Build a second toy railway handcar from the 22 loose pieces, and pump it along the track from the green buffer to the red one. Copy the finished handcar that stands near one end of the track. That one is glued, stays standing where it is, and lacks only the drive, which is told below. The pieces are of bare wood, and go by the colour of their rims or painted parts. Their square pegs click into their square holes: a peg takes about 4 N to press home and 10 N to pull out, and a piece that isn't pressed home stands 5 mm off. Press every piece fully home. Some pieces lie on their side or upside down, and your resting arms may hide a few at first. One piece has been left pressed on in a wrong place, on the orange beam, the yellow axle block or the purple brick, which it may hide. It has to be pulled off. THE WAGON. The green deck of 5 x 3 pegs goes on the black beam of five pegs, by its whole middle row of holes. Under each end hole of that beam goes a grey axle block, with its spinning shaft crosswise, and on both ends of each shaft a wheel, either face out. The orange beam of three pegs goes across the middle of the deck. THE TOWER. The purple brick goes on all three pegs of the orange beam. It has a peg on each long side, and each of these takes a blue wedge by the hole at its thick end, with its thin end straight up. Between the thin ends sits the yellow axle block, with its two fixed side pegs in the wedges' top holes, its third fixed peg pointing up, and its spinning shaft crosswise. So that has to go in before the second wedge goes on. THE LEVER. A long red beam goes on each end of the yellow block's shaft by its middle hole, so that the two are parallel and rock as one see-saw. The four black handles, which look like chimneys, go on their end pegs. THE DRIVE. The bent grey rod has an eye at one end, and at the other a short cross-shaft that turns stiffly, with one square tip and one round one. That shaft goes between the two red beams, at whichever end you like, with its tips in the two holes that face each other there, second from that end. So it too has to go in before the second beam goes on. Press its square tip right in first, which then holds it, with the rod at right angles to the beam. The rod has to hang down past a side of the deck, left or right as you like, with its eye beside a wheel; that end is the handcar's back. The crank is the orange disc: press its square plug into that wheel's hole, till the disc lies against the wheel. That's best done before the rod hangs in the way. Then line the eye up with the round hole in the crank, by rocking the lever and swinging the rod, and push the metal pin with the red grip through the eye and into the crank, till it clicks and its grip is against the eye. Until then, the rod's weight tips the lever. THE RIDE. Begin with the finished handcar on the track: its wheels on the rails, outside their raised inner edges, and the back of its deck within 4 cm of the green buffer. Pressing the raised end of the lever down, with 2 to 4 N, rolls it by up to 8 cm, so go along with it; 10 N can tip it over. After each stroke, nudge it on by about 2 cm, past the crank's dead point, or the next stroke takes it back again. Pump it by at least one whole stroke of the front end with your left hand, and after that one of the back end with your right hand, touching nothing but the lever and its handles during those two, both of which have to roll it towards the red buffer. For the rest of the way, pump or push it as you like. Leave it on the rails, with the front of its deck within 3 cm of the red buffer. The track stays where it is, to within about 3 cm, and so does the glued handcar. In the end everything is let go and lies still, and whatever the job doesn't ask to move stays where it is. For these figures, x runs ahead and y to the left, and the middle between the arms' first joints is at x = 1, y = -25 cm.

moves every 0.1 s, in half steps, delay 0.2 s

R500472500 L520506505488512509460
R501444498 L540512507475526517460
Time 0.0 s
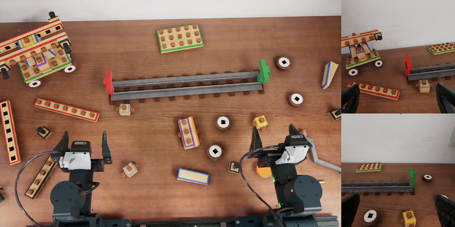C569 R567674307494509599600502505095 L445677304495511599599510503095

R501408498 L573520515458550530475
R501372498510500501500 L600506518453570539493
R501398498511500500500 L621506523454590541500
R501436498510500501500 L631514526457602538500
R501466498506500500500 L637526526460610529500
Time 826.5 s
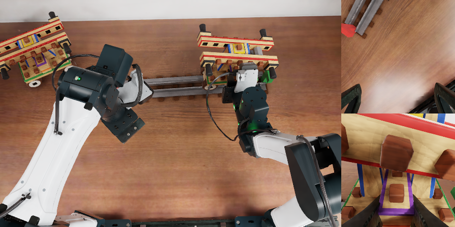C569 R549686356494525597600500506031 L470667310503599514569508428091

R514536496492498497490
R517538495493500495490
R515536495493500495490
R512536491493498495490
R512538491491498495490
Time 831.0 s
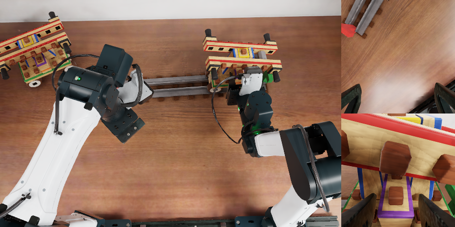C569 R553693357495525597600498506053 L470667310503599514569508428091

R504492451
R504484451
R501482456
R500486458
R501490462
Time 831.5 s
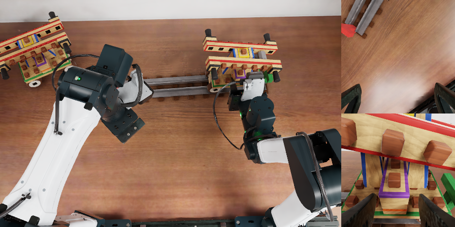C569 R554692351494526596600499506053 L470667310503599514569508428091

R504492465
R503492467
R501492466
R501494466
R501494473
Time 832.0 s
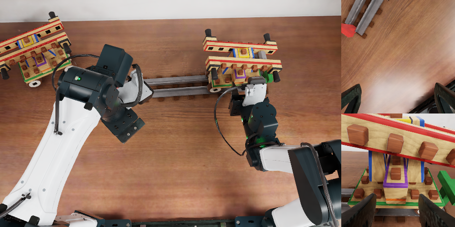C569 R554691347494526596600499506053 L470667310503599514569508428091

R501498479
R502498482
R502500482
R501500484
R501498484
R500498487
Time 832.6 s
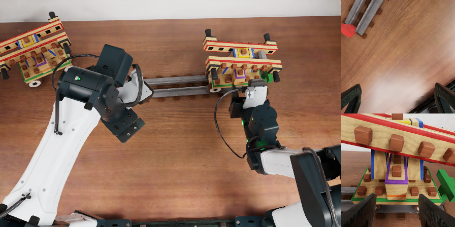C569 R554691345494526596600499506053 L470667310503599514569508428091

R501498492
R501502496
hold
hold
hold
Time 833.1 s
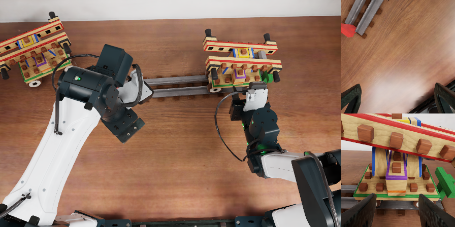C569 R554691344495526596600499506053 L470667310503599514569508428091

R515478501500504500500 L516494520505500498460
R530454504500510500500 L532488543510500495460
R544402496504514501500 L565478575518502489460
R551360492510516501500 L590466601524502485460
R571328484518520504500 L613460607528502480460
R586324477520524505500 L621460603527502478479
